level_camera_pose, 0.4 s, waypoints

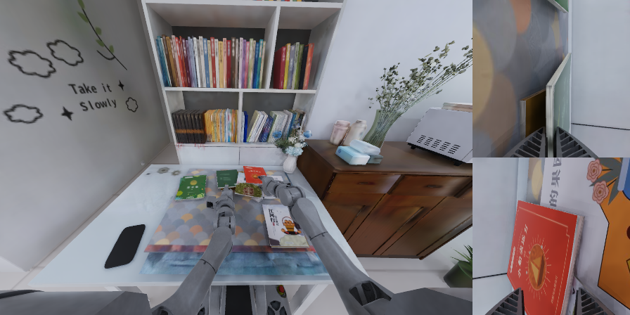R 166 554 671, -21 49 85, 11 87 -48, 49. L -47 579 644, -3 28 96, 0 -96 28, 6. Base. Camera 610, 1 49 87, 100 -2 0
R541638418479549585511587452049 L488645411497528596500404528006 B500500500

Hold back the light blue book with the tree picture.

R541640418479550584511587452050 L488645411497528596500404528000
